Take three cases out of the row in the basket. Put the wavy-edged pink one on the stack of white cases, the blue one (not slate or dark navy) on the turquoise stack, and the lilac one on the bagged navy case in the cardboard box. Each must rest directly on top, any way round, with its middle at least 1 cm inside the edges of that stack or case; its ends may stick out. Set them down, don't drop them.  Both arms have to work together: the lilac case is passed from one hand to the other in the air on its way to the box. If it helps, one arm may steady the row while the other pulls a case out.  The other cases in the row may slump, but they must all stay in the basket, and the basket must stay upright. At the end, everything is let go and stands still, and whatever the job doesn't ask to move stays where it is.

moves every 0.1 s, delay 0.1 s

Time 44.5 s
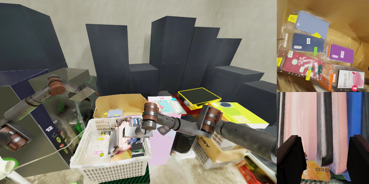C530 R489635347474584548596521516031e580598328 L410602406527575561583450525072e343592321 E500530

R501502491
R501503491
R501503492
R501502492
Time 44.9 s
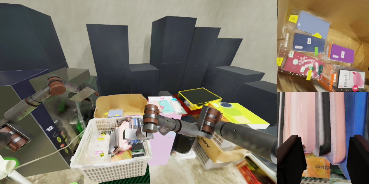C530 R490635344474584548597521515031e580599328 L411602407527575561583450525072e343592321 E500530

R501503491
R501503491
R503497494
R505491496
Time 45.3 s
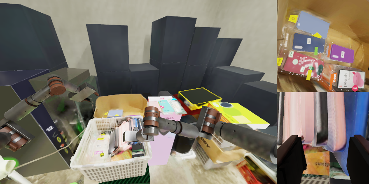C530 R491635341474584548597521515031e580599328 L411602407527575561583450525072e343592321 E500530

R505490497
R505495499499499501500
R505500499497499502500
R505502499497499501500
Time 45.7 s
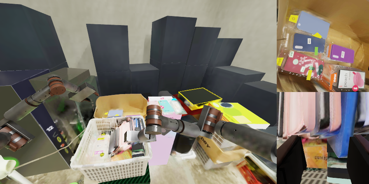C530 R493633339473585545596522515031e581599328 L411602407527575561583450525072e343592321 E500530

R504502498498499501500
R503502498498499501500
R503502499497500501500
R503501500
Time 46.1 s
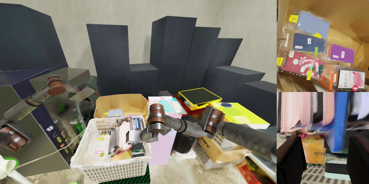C530 R495634339471586541596524515031e584600328 L411602407527575561583450525072e343592321 E500530

R503501500499499501500
R502501499
R502502499498500501500
R502501499
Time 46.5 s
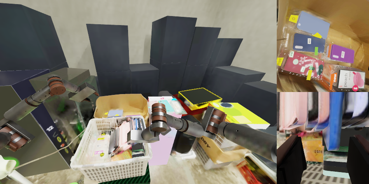C530 R496635338470587539595526516031e586601329 L411602407527575561583450525072e343592321 E500530

R503501499498500501500
R502501499
R503502499499499500500
R503501499498499501500
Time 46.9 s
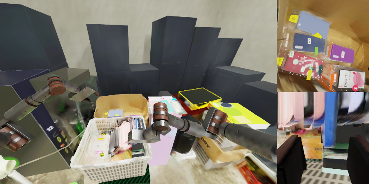C530 R497635338469587537595527516031e588602329 L411602407527575561583450525072e343592321 E500530

R502501500
R502502500499500500500
R502501499498499501500
hold
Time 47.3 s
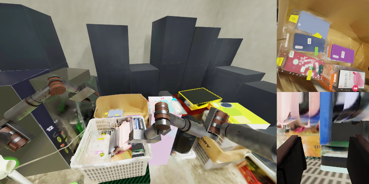C530 R498635337467588535594529516031e590602329 L411602407527575561583450525072e343592321 E500530

hold
hold
hold
R499504501
R497508502
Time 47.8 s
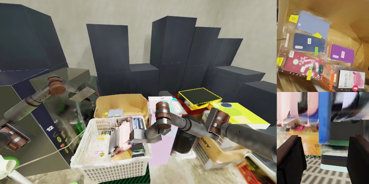C530 R497636337466588534594530516031e591603328 L411602407527575561583450525072e343592321 E500530

R496508503500501499500
R497508503
R496508503
R496509503
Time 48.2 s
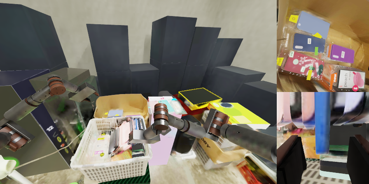C530 R496640339468588535595529515031e590604328 L411602407527575561583450525072e343592321 E500530

R497508502
R498507502
R499504501501500500494
R500501500501500500494
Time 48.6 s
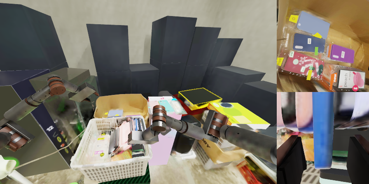C530 R496643340468588535595528515027e590605327 L411602407527575561583450525072e343592321 E500530

R500500500500500500488
R500500500500500500488
R500500500500500500490
R500500500500500500491
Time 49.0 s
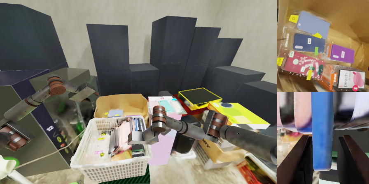C530 R495642340467588535594529515011e590605327 L411602407527575561583450525072e343592321 E500530

R500500500500500500493
R500500500500501500494
R500500500500500500495
R500500500500500500495
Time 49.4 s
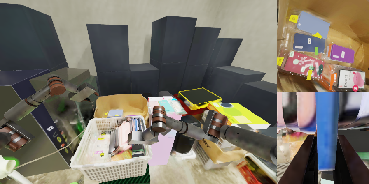C530 R495642340467588535594529515009e590605327 L411602407527575561583450525072e343592321 E500530

R502495500500500500504
R504489500
R503493501
R502492501
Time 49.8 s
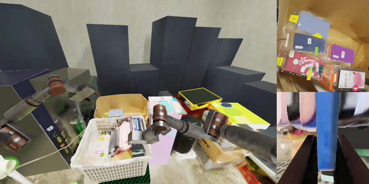C530 R496640340467588535594529515010e590604328 L411602407527575561583450525072e343592321 E500530

R504488501
R504487502
R504487501
R505487501
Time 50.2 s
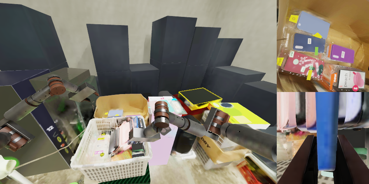C530 R497635340467588535594529515010e590602329 L411602407527575561583450525072e343592321 E500530

R505487501
R503490501
R503490501
R504488501
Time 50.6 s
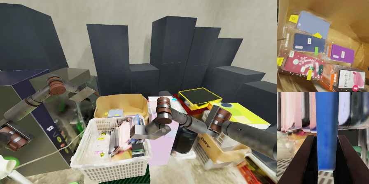C530 R499630340467588535594529515010e591599330 L411602407527575561583450525072e343592321 E500530

R504486502
R504486502
R505487501
R505487501
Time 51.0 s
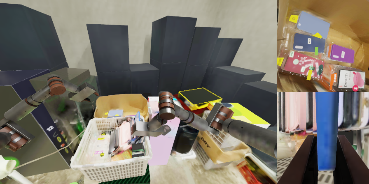C530 R501624341467588535594529515010e591596332 L411602407527575561583450525072e343592321 E500530

R503490501
R503490501
R504488501
R504486501
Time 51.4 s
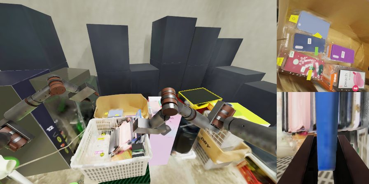C530 R503619341467588535594529515010e592593333 L411602407527575561583450525072e343592321 E500530

R504486501
R504487501
R505487502
R504490501
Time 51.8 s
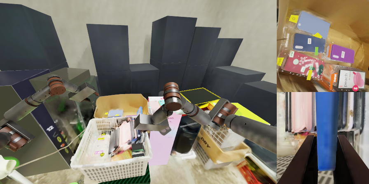C530 R505614341467588535594529515010e592590334 L411602407527575561583450525072e343592321 E500530

R501495500
hold
hold
hold
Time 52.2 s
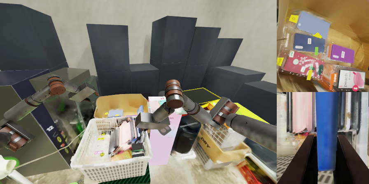C530 R505612341467588535594529515010e593589334 L411602407527575561583450525072e343592321 E500530

R503500505499500499500e503500501
R512500518495500497500e509497502
R523499531491499496500e517495504
R532495539488499496500e523492505
R537491542486498498500e525490505
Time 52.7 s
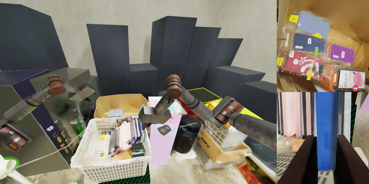C530 R514612353472593523596525514010e599587336 L411602407527575561583450525072e343592321 E500530

R538487540486497502500e526490504
R535486535487497505500e525491503
R528486526490497505500e519492502
R518491516495499504500e512495501
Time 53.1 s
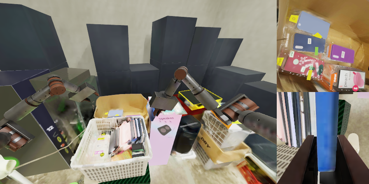C530 R529606368467594503594532514010e608583337 L411602407527575561583450525072e343592321 E500530

R507496506e506499500
hold
hold
hold
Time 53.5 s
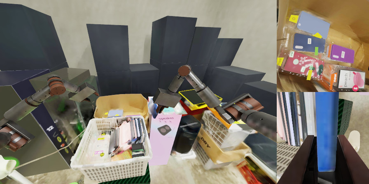C530 R531605369465594502593534514010e611582337 L411602407527575561583450525072e343592321 E500530

hold
R504501504499499501500e502501500
R513503512496498504500e511502499
R526504522493498508500e521504497
R538505530493498512500e528506496
R545504534494498516500e532507494
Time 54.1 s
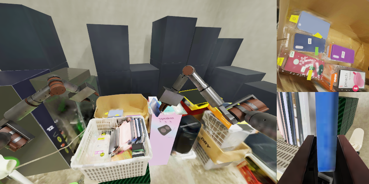C530 R540606378454589493587546516010e618583336 L411602407527575561583450525072e343592321 E500530

R550503535495500517500e532505493
R548501532498502516500e530504493
R540500525500502513500e524503493
R526500514500502508500e514502496
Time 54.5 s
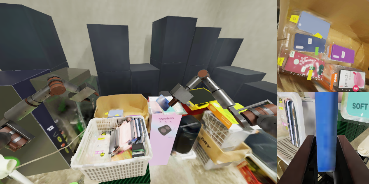C530 R560606391435575490574566514010e629585333 L411602407527575561583450525072e343592321 E500530

R511501506500501503500e506501498
R502501501
hold
hold
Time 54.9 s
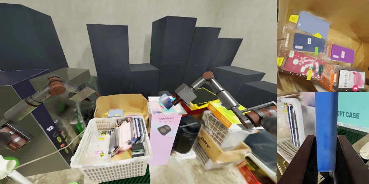C530 R563606393432573491572568513010e632586332 L411602407527575561583450525072e343592321 E500530

hold
R499505501502503500490
R498511503503505500491
R498514502503504500492
R498514502504504501492
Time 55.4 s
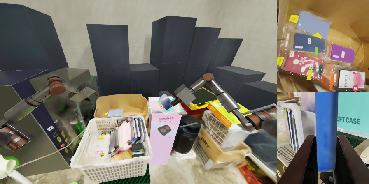C530 R562610394432573497572568512009e634590331 L411602407527575561583450525072e343592321 E500530

R500510500502503501492
R501507499
R500505500
R500504500
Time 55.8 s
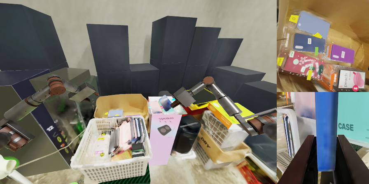C530 R562613394431572500572568511009e636594329 L411602407527575561583450525072e343592321 E500530

R500503500500500500540
R500501500500500500540
R500500500500500500533
R500500500500500500510
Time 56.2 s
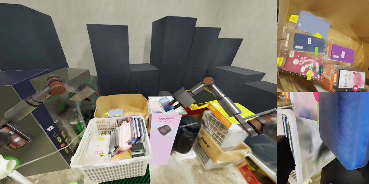C530 R562614394431572500572569511056e636594329 L411602407527575561583450525072e343592321 E500530

hold
hold
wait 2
R504497500
R507494501
